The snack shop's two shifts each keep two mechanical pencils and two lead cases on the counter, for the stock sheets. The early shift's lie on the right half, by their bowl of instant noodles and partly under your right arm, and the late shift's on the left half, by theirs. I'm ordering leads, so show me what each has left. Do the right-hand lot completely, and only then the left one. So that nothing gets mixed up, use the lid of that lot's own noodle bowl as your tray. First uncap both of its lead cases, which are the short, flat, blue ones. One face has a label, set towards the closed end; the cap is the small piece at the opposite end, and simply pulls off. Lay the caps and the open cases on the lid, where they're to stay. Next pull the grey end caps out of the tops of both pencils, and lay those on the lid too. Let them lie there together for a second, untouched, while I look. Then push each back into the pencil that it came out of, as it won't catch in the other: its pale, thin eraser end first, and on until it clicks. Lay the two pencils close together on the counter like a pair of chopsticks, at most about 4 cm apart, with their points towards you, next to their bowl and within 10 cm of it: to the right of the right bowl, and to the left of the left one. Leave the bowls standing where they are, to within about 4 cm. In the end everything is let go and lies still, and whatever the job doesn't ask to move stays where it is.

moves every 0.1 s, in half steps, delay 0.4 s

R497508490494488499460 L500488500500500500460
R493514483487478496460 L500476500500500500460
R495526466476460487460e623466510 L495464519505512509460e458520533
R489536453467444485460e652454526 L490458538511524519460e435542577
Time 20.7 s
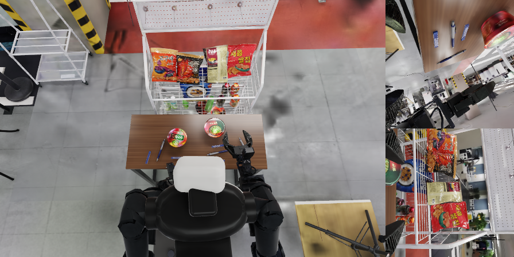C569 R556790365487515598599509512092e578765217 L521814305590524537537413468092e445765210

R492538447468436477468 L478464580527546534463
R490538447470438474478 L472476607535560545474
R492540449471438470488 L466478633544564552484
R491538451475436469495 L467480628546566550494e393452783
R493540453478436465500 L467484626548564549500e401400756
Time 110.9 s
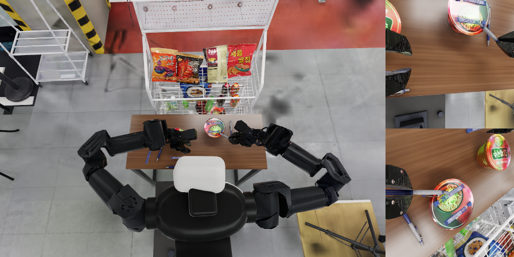C569 R554811357457585531558500581008e631727280 L489806338541591500501500400022e396723302

R533556544491574497493e450590506 L457584484
R527574530490566502493 L484586486e504540489
R524574527490556502493 L491570493e508538497
R512558514494534501493 L504536497
R503544504496514503493 L500514500
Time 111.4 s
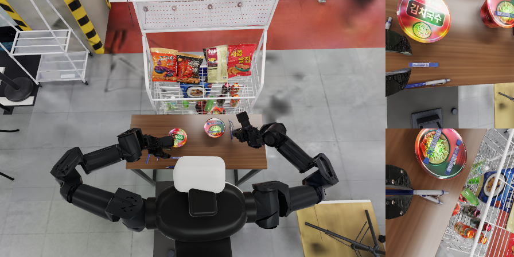C569 R564816369491589545597499523008e624741283 L466816332540591500499501400022e382719284

R500528500 L502502500
R498520498
R493510497500500500514
R495504497500500500510
R496502499500500500507
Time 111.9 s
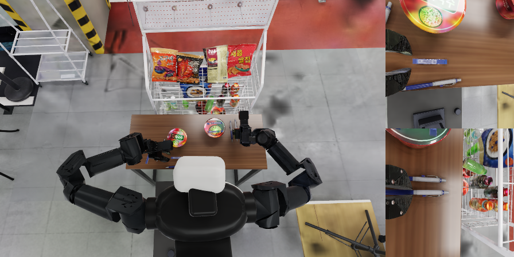C569 R567827372500590543600500501008e618751283 L465823331540591500500500400022e383723284

R496502499
R496502499
R496502499
hold
hold
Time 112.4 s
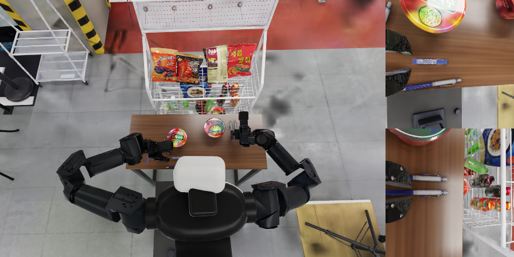C569 R567828372500590543600499501016e617751283 L465823331540591500500500400022e383723284

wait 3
L508510501
L514520502
L510516500
L504516499
L504518501
L506518499
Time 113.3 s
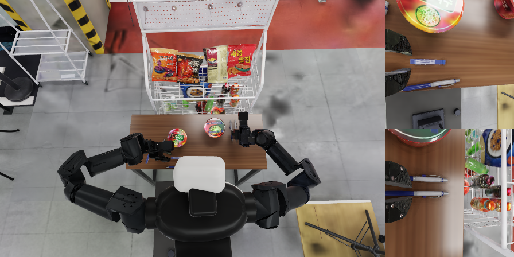C569 R566828372500590543600500501016e617752283 L468825331541591500499500400022e384724285

L504516499
L504516499
L502512500
L500512500
L498514502
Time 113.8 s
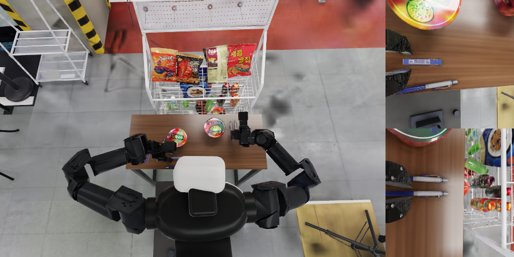C569 R566828372500590543600500501016e617752283 L470828331541591500499500400022e385727287

L498510500500500500477
L498504498500500500477
L496502499498498500484
L494502501498498502491
L494502501500498502491
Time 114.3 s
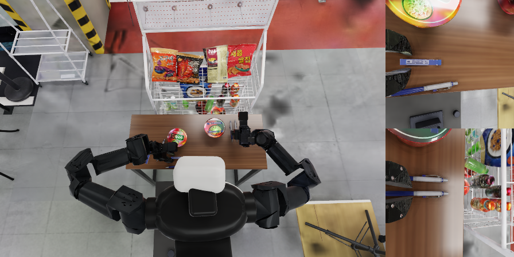C569 R566828372500590543600500501016e617752283 L471830331541591500499500400017e386728288

L494502501500500502491
L496502499
L496502499
L496502499
hold
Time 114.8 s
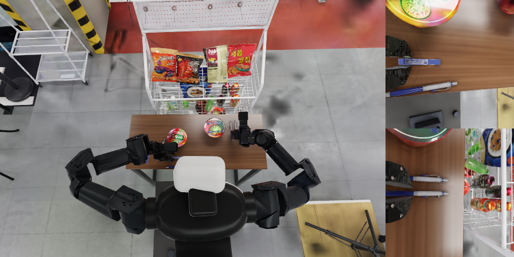C569 R566828372500590543600500501016e617752283 L471830332541591500499501400010e386728288

hold
R500490500 L498490500
R500480500 L498480500
R500464502 L502444502
R505452505 L509414503
R499420508 L510402523
R497394507502498500500 L509404535
R463408508504476501500 L505436576504498497491
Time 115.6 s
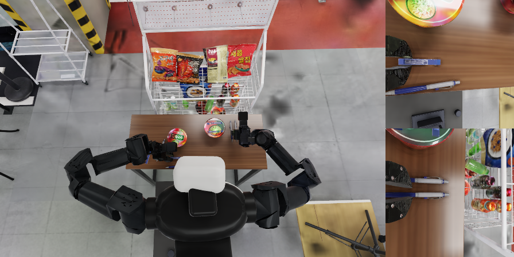C569 R566826371500591542600500501016e618750283 L469827330539592499500499400010e386726288

R434438506506458501500 L504468607
R400474495506442501500 L501488623
R380490494507432503500 L501492625e542522550
R373498489505430503500 L501494601504498497491e536522539
R377498492504432501500 L505496570
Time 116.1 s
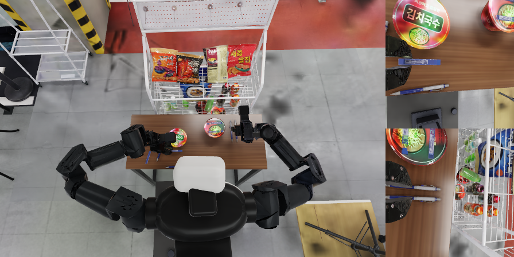C569 R559807371493590543599500516016e618746289 L469810342540592499500499400010e386721291

R377498490505430503500 L505498532
R375496489505430503500 L506494515
R374496485505428503500e468448572 L509494505
R372496483503426504500e463438576 L509494503
R384502485502428502500 L510494502
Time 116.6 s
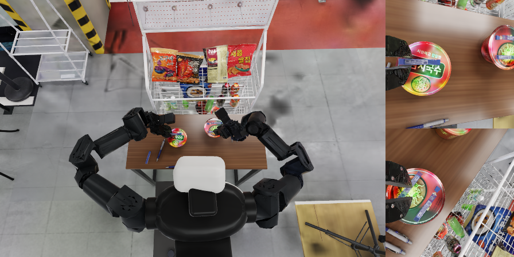C569 R528808368466588534571501571016e608746302 L468810363540592500502500400010e393724299

R385504487502430502500 L510494502
R416506491502448502500 L507494503
R445504498502466500500 L504496501
R478504503500484498500
R493498505
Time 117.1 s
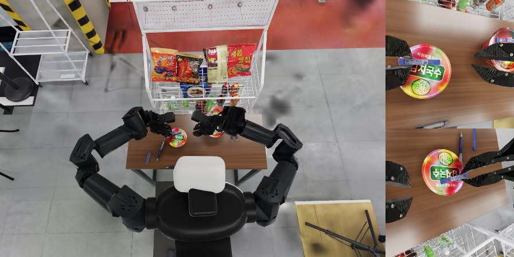C569 R495807364447585506513501599016e597737317 L468810363541591500502500400010e393724300

R505500505
R503498504
R503498504
hold
hold
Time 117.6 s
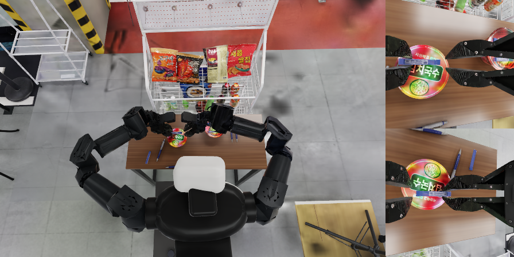C569 R488808363447585499498500600016e589733323 L469810363541591501501500400010e393724300

hold
R494506501
R486512500500500502500
R481512497
R483514496
R490508498500500502484
R495504497500500502484
R500504498500500500489
R500504498500500500491
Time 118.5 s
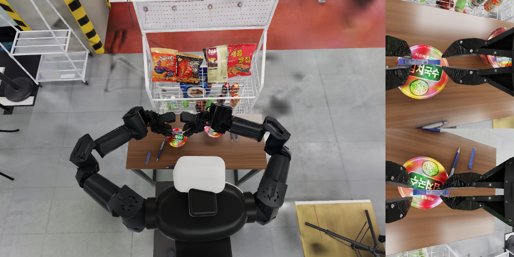C569 R485810364446584499498500600014e588734324 L469810363541591501501500400010e393724300

R500502498500500500491
R500502498498500500491
R504502499
R508502499
R512502498
R516502500
R516502500
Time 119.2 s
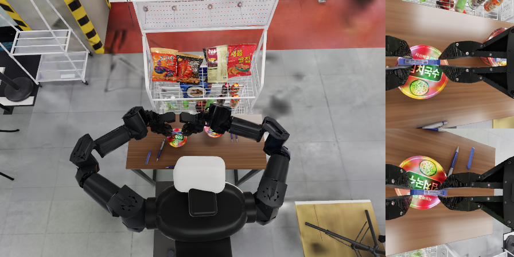C569 R485810364446584499497500600010e588735323 L469810363541591501501500400010e393724300

R512502498
R508498499
R506498497
hold
hold
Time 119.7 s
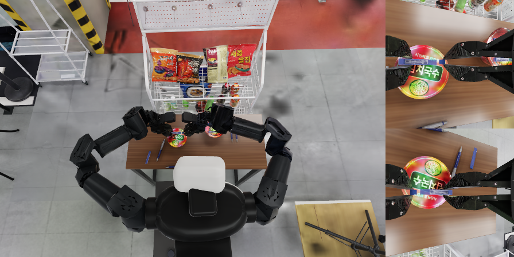C569 R488810364446584499498500600010e590734323 L469810363541591501501500400010e393724300

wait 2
R500504500 L500506500
R500508500500500498491 L500512502
R500512500 L500518500
R498508500 L498516500
R498508500 L498516500498500498491
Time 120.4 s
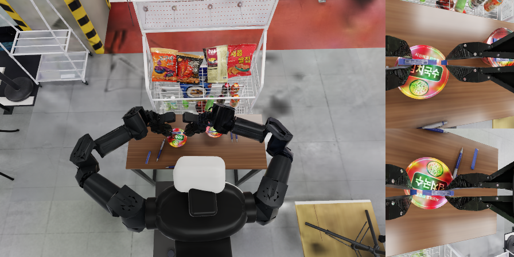C569 R489811364446584499498500600010e590734322 L469810363541591501501500400010e393724300

R498510500 L500516502
R498508498 L498516498
R498504498500500500514 L500510498500500500514
R498502500502500500509 L498506500500500502508
R498500500502500500507 L496504501500500502506
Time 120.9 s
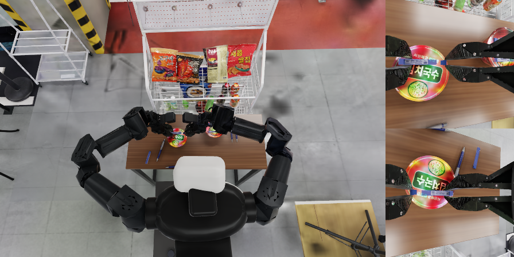C569 R489813364447585498498500600010e590735322 L469813364542591500501500400010e394725300

L498504498
L496502501
hold
hold
hold
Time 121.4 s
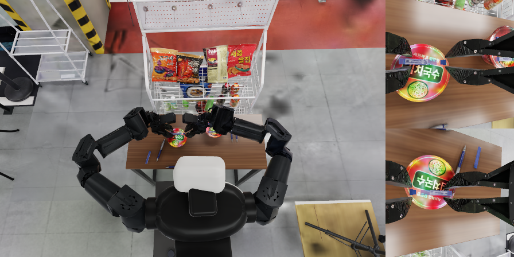C569 R489813364447585499498500600017e590735322 L469814364542591500501500400017e394725300

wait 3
R500486500 L500486500
R500472500 L500472500
R509470491500500500505 L489474483500488498506
R519478481500500502505 L477484469501474496506
R540482456 L450494437501448494505
R553480435 L434496411500430490500
R546482440 L419496395500424490500
R530486455501500504500 L419496395503422491500
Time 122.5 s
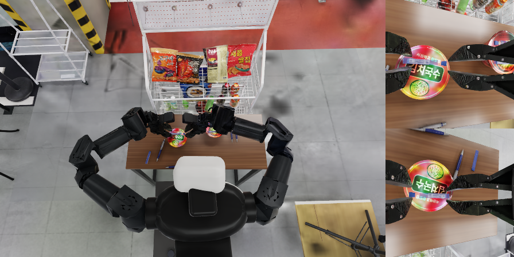C569 R491809360446584499498500600021e595733320 L464810360542590508517501401021e388722290

R513492480 L424508398503424493500
R507498493 L426522396501426494500
L432552397501432494500
L436574398499436494500
L455570416497452496500
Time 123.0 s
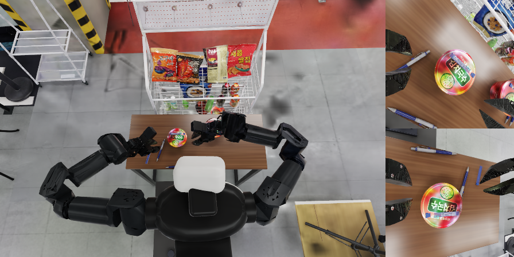C569 R499806349445584499498500600022e604732315 L443809339531586541577502436022e375713264

L468554436498466498500
L485526470500484498500
L497514482
hold
hold
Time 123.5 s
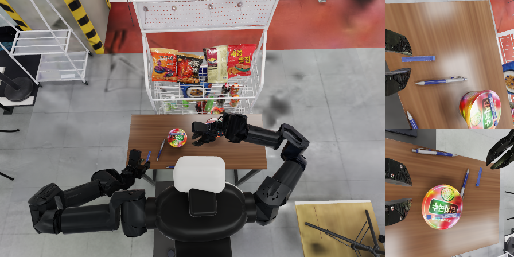C569 R499806349445584499498500600022e605732315 L430821323513584553597501474022e373704252

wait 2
L503510508498500500500
L504520516494500501500
L502514516
L501510518
L500514512498498500500
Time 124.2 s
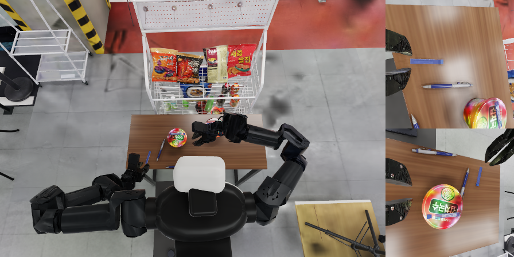C569 R499806349445584499498500600022e605732315 L430824321513585552597500476022e373706252

L502514512
L500512512
L500512510498500502500
L499510508
L500508510
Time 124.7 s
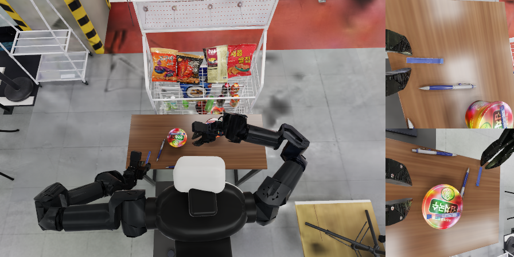C569 R499806349445584499498500600022e605732315 L431828324513586550597499476022e374711254

L499510508
L501506504500500500478
L500502502500500500478
L502500500498500500484
L502502500498500500491
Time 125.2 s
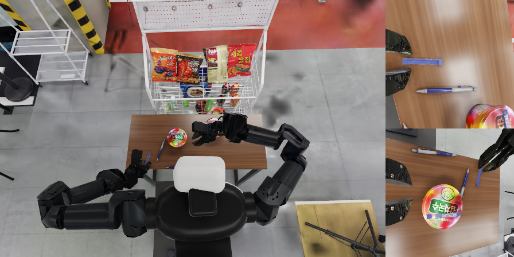C569 R499806349445584499498500600022e605732315 L431830325512586549597500477022e374713256

L502502500500500500491
L500502498500500500491
hold
hold
hold
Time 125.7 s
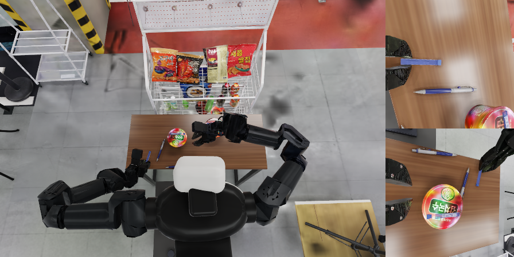C569 R499806349445584499498500600022e605733315 L431830326512586549597500476010e374714256

hold
R477504506500500498500 L500490498
R453510511 L500478500
R437510514500498498500 L514448512500514500491
R444512519 L529424528502528500491
R468506513 L548408549506546499491
R493504505 L561406557504558499491
R503502504 L567424571506568499491
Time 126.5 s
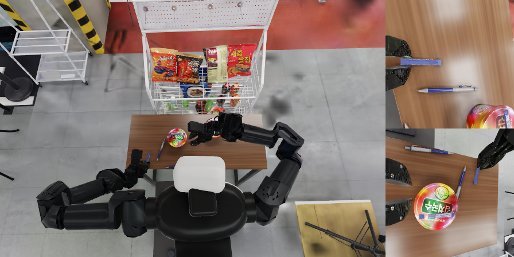C569 R492807351446584498498500600022e600734318 L432827324513588546596500473010e374712256

L575446578508572499491
L574474576506574499491
L578484575506576499491
L576492571504576499491
L575496566504574499491e551564593
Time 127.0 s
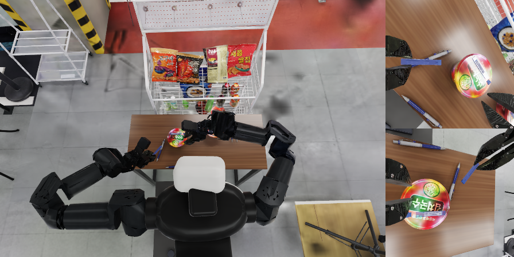C569 R488808352446584498498500600022e594735320 L447811335537587532568498427010e375712263

L558496552504556499491e545548572
L542496538502538500491
L518496524502518502491
L506496513
L499496504
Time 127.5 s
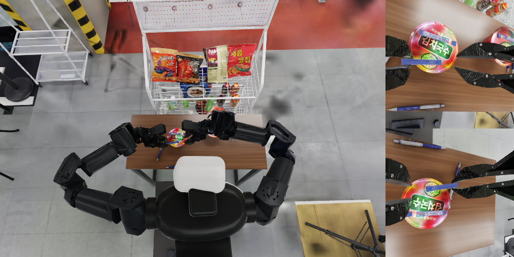C569 R488808352446584499498500600022e594735320 L466810349550586504510499400010e383726282

L499496504
L501496504
hold
hold
hold
R494504501500500498500
